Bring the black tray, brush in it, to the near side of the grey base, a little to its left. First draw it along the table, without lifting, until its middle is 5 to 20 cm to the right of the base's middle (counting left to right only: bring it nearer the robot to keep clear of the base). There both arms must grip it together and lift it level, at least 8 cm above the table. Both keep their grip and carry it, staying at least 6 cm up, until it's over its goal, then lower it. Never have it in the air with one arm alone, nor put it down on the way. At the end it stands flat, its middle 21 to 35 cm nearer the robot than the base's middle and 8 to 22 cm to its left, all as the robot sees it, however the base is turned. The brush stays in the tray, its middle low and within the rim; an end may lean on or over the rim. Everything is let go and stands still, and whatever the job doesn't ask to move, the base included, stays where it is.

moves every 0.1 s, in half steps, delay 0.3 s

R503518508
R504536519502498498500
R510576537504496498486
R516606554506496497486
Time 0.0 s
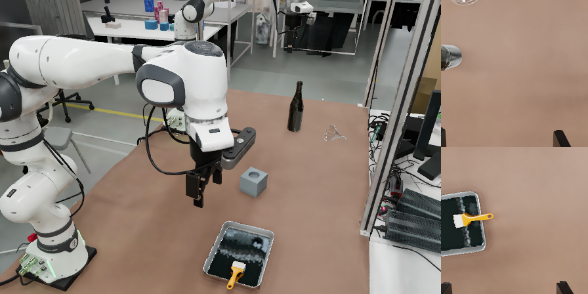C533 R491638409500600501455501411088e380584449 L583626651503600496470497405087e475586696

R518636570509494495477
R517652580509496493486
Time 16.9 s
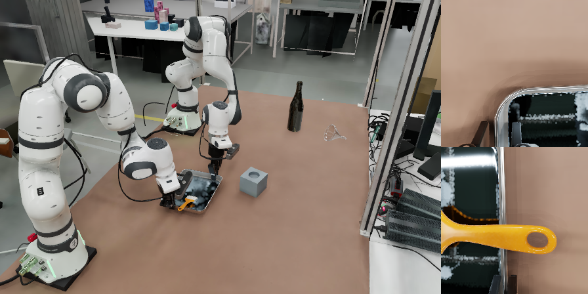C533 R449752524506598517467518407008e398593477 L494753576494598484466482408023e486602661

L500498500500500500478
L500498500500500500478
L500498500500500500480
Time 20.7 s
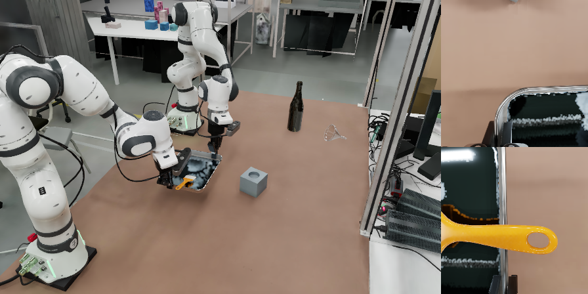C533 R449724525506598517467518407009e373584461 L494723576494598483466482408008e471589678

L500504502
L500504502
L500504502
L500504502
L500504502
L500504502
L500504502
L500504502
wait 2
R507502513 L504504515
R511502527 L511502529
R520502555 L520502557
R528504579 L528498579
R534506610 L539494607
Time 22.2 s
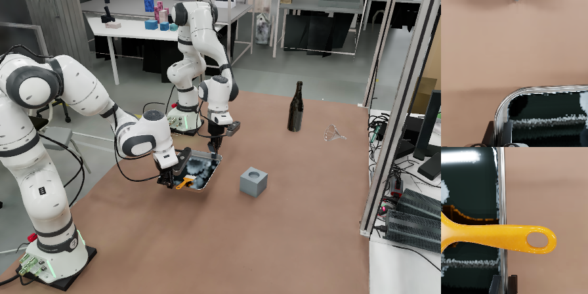C533 R450724525506598517467518407009e374584462 L494724577493598483466482408009e471589678

R540510631 L544488628
R544512646 L551486642501498494491
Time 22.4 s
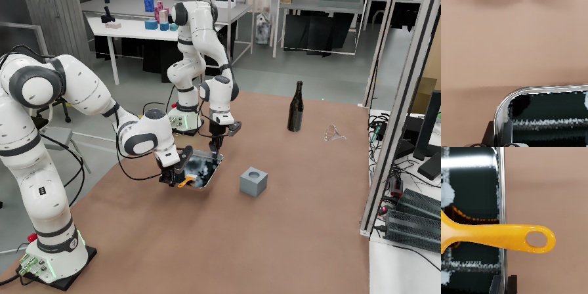C533 R451723528507598517468518407008e375584463 L495725580492598483466482408009e470588679

R548514654 L554484651501498492491
R547516658 L554482655501498492491
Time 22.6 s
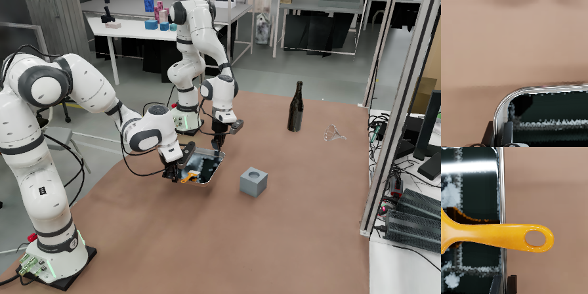C533 R454722535507598517468518407008e379585466 L498726587491598483466481408009e468587682

R545516660497500506493 L552482655
R541528657497500506494 L550492652
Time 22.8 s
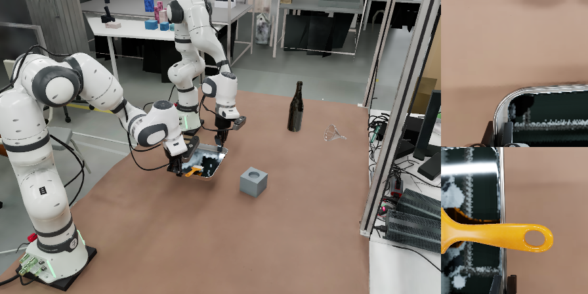C533 R458722545508598517468519407007e384587470 L501726597491598483466481408010e463586686

R540540653497500506494 L548502648
R525580619497502506494 L536542613
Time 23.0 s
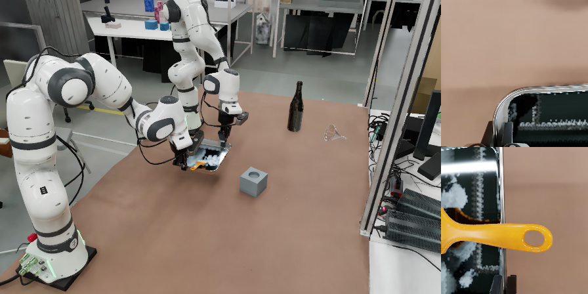C533 R462722555508598517468519407007e390590475 L505726608492598483466482408010e458585690

R513614584497502508494 L526578577
R501632544497502506494 L514596536
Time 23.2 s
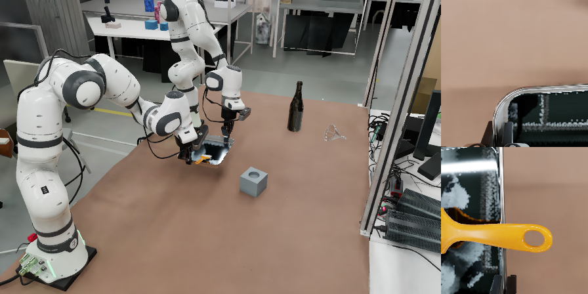C533 R467722566508598517469519407007e396594480 L509727619493598484466482408010e455584694

R496638520497502506494 L513604509
R491622505498504504493 L511592493
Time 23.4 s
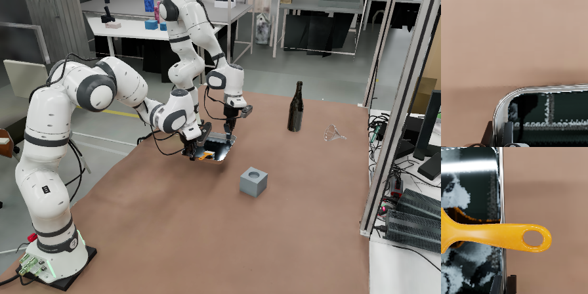C533 R469726576508598518469519407007e401599486 L512730629493598484466483407010e454584696

R488604501496504504493 L512580485
R486578496496504504493 L512558481
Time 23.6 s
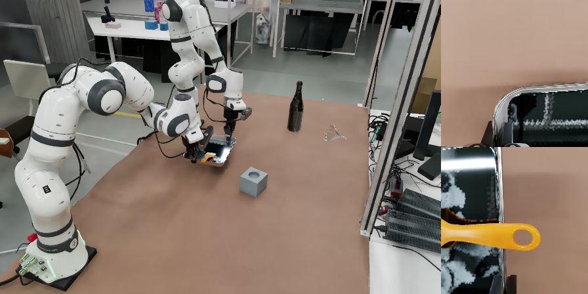C533 R470733579507598518469519407008e405604490 L512736633494599484466483407010e459584693

R486558496498504504493 L512540479
R486544496 L512524479
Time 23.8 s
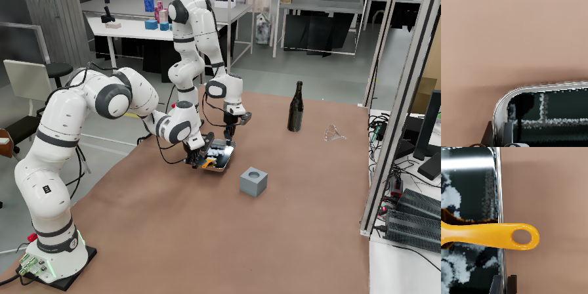C533 R471741580506598518470519407008e408608493 L512743634494599484466483407010e466586689

R486538496 L512516479
R486534496 L510512481
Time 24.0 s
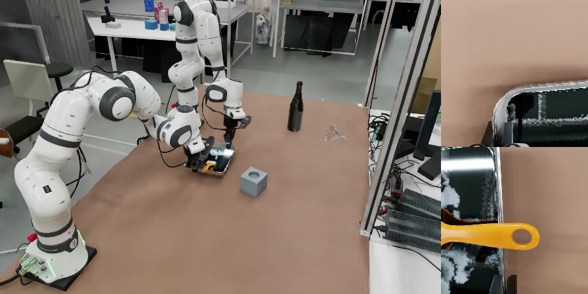C533 R471746580506598517469518407008e410610495 L512748634494599485466483407010e472587685

R486534498 L510512481
R486534498 L510512483
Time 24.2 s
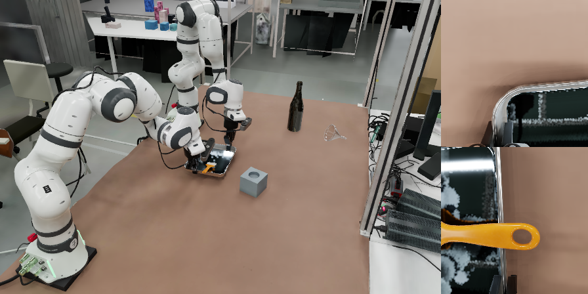C533 R471747580506598517469518407008e411611495 L512750634493599485466483408010e474588684

R486536498 L510512483
R486532498 L510510483
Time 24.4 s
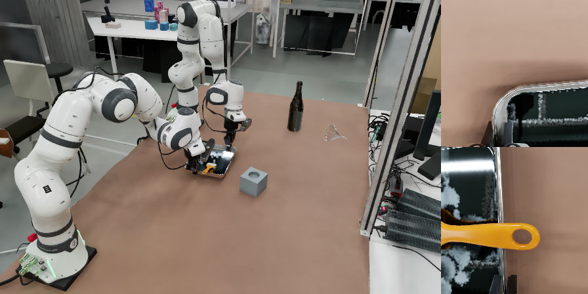C533 R471748580506598517469518407008e411612496 L512750634493599485466483408010e476588683

R486528498 L510506483
R486526498 L510504483
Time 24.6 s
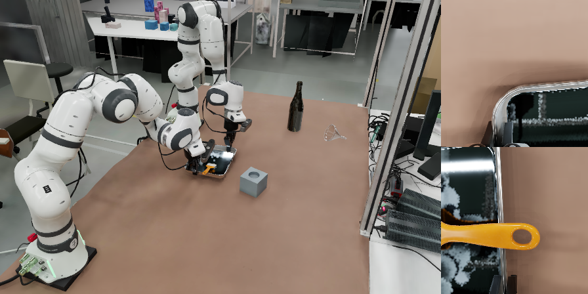C533 R471749580506598517469518407008e411612496 L512751634493599485466483408010e477589682

R486524498 L510502483
R486522498 L510500483
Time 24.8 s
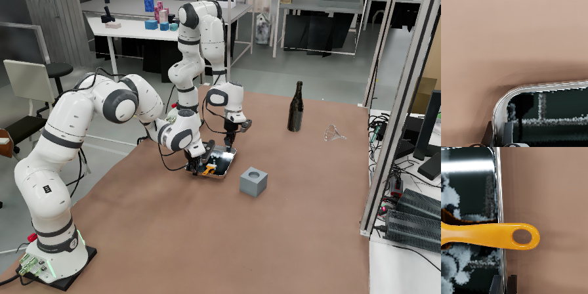C533 R471750580505598517469518407008e412612496 L512752634493599485466483408010e477589682

R486518496 L510498481
R488512497 L510498481
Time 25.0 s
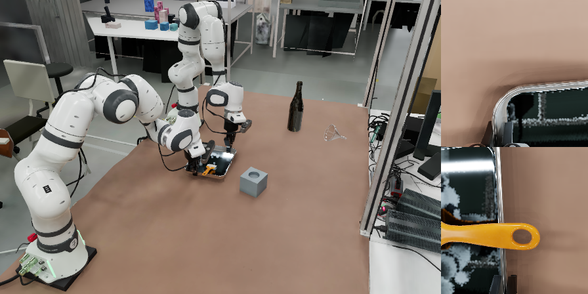C533 R471750580506598517469518407008e412613496 L512752634493599485466483408010e478589682

R490506497 L510498485
R492500499 L507498489
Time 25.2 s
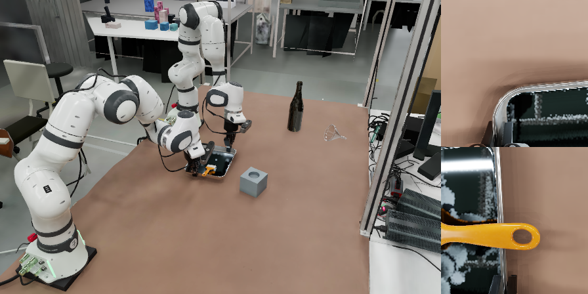C533 R470752580506598517468518407008e412613497 L512752634493599485465483408009e478590681

R492498501 L505498492
R492498503 L505498494
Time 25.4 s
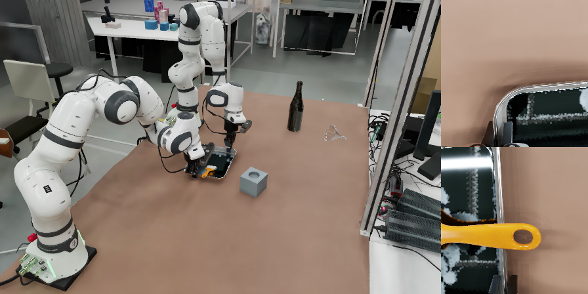C533 R470753579505598516467517407009e412614497 L512752633493599484466483408009e478590681

R492498503 L505498494
R492498503 L503498494
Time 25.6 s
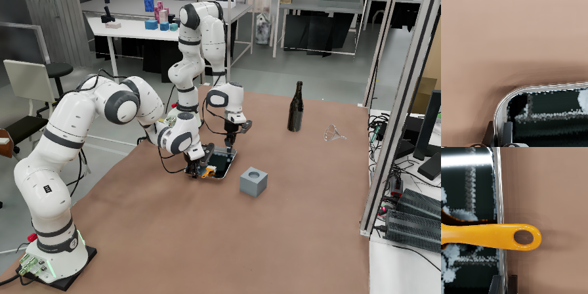C533 R470753579505599516467517407009e412614497 L513752632494598484466483408009e479590681

R492498503 L502498496
R492498503
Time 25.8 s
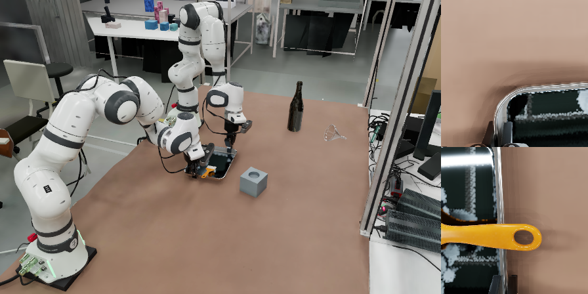C533 R470753579505599516467517407009e412614497 L513752632494598484466483408009e479590681

R492498503
R492498503500498500520 L500500498500500500520
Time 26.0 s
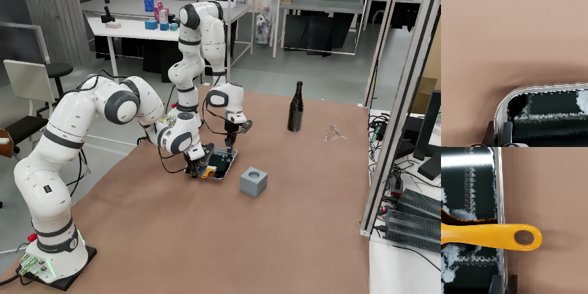C533 R470753579505599516467517407009e412614497 L513752632494598484466483408009e479590681

R492498503500498500520 L500500498500500500520
R492498503500498500519 L498500500500500502519
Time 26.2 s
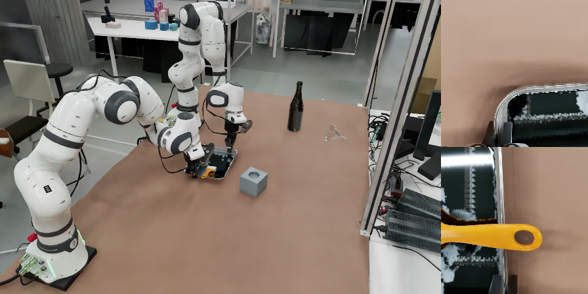C533 R470753579505599516467517407009e412614497 L513752632494598484466483408009e479590681

R495494506500498498511 L497502506500498502511
R501490506 L497504510
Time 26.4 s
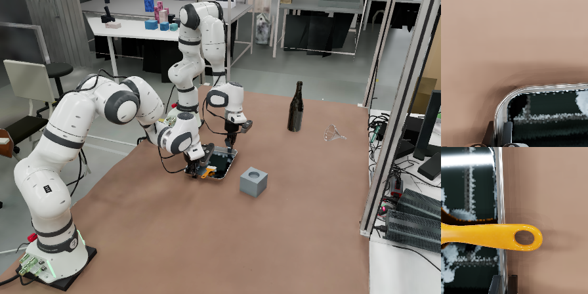C533 R470753579505599516467517407013e412614497 L513752631495598483466483408013e479590681

R504490504 L495504510
R506490503 L495504510
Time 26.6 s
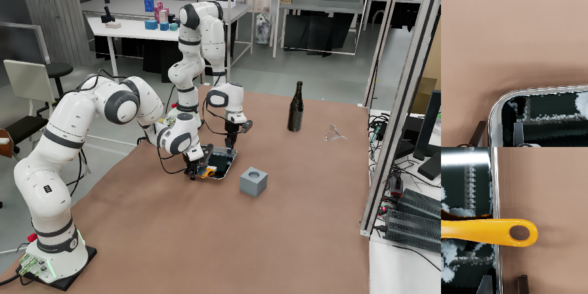C533 R469754579505599516467516407027e412614497 L514752630495598483465482408027e478590681

R506490503 L497502508
R506490503 L497502508
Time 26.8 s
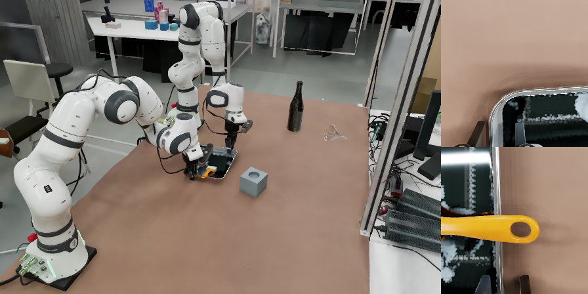C533 R468754579505599515468516407029e412614498 L514752631495598483467482407028e478590681

R502492502 L499500506
R500496502 L500500504
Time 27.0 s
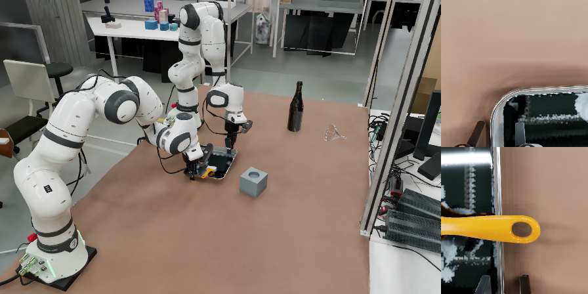C533 R469754579505599516468516407029e412614498 L513752631495598483467482407028e479590680

hold
R498482500 L500478500
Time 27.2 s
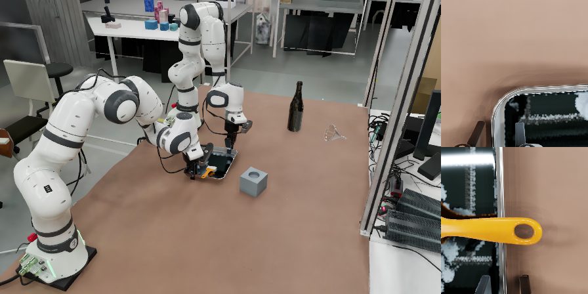C533 R469753579506599516468517407029e412614497 L513752631494598483467482407028e479590680

R500462498 L498460500
R498424498500500502540 L498418500500500500540
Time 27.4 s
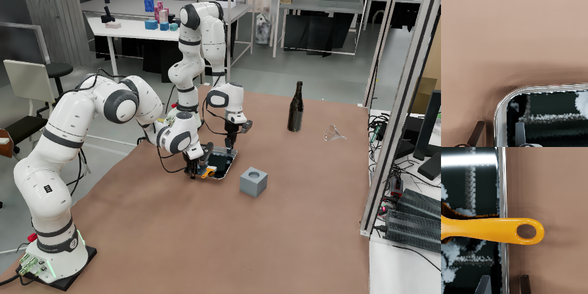C533 R469753580506599516468517407029e411613497 L513752632494598483466482407028e479590681

R495392493498500502540 L498382502502498500540
R489372489498500504540 L499354508502496500540
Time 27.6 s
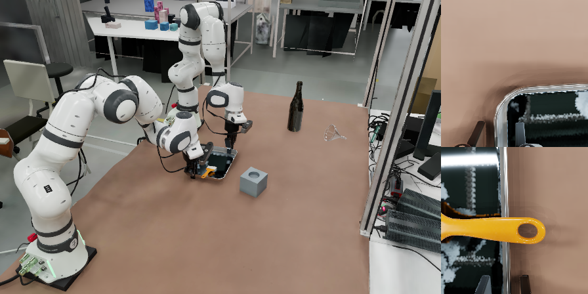C533 R469752580506598517468518407029e411613497 L513752631494598483466482408028e478590681

R483360488497500506540 L498340514502496498540
R477382485497502508539 L496358522502496496539
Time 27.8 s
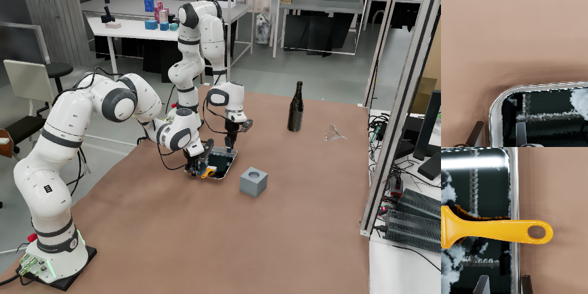C533 R471747581508598517468519407036e410611496 L513749630493598483465481408034e475588683

R474406483499502510531 L493382525502494496531
R474450483499502510522 L491426525504494496522
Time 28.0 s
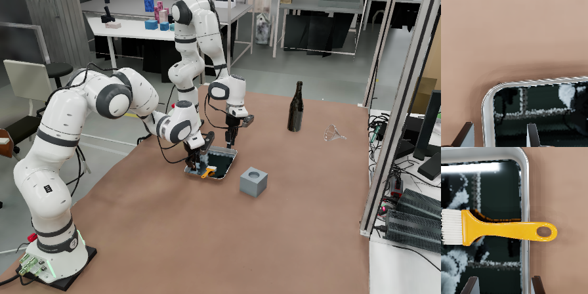C533 R472737581509598517469519407053e407607493 L514740629492598482464481409052e466586689

R475482485499500510513 L493458523504494498513
R479502488499500510505 L496480522506494501500
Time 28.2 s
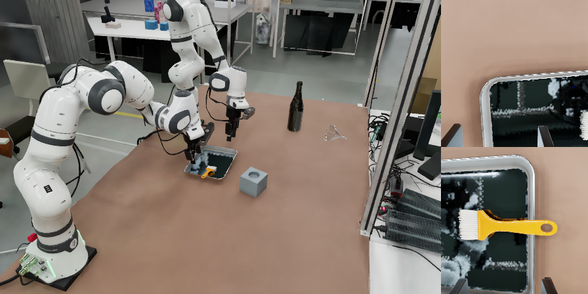C533 R472727581510598517469519407070e403603490 L514729628493598482464480409070e456584695

R481508490499500510500 L496490518506494501500
R483506492499500510500 L498492514504494500500
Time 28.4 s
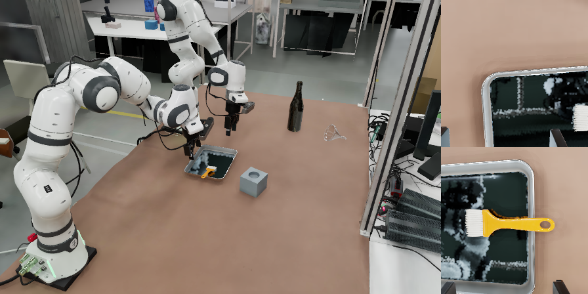C533 R472722581510598517468519407086e401600489 L514724629494598481464480409085e449584699

R483504494501500510500 L499492512504494500500
R486502496501500508500 L497492510
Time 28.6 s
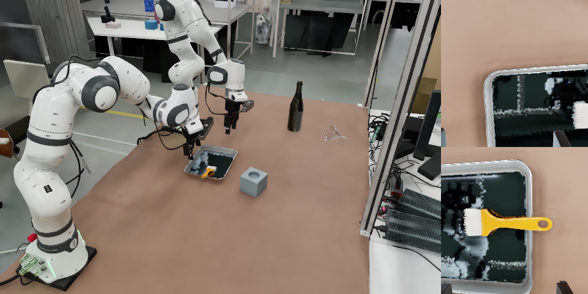C533 R471722580510598516468519407088e401600488 L514723630494598482464481409088e447584700

R492502497 L497492506
R496500498 L496494502
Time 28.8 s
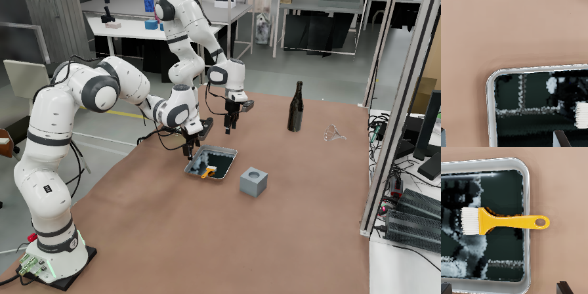C533 R470723580508598516467518407088e401600488 L514723631494598483464482408088e447584700

L496496498
L496498498
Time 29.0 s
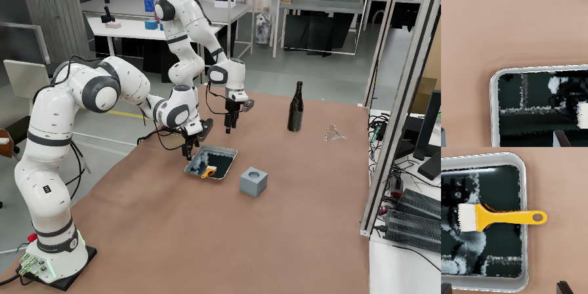C533 R469723580506598516466517408088e401600488 L514723632494598483466482408088e447584701

L496500498
hold
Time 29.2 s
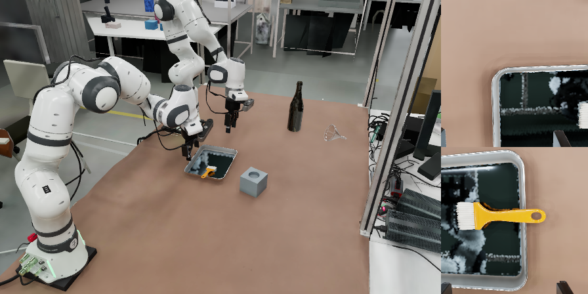C533 R469723580506599516466517407088e402600487 L514722632494598484466483407088e446584701

hold
hold
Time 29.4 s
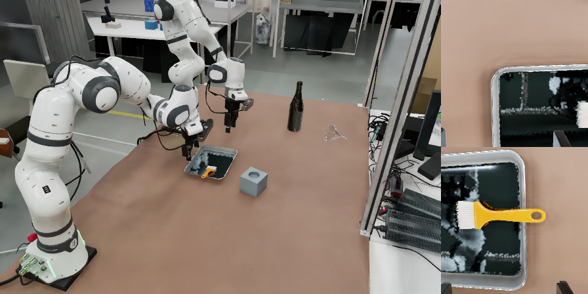C533 R469723580505599516467517407088e402600487 L513722632494598483466483407088e445584702

hold
hold
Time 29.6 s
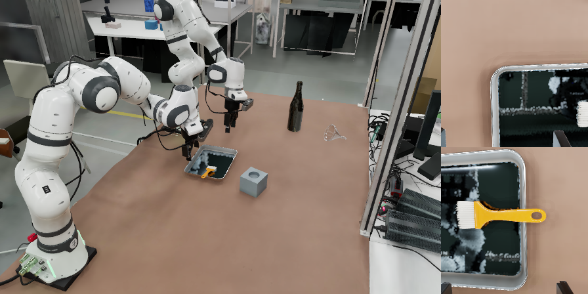C533 R469723580505598516467517407088e402600487 L513722632494598483466483407088e445584702

hold
hold
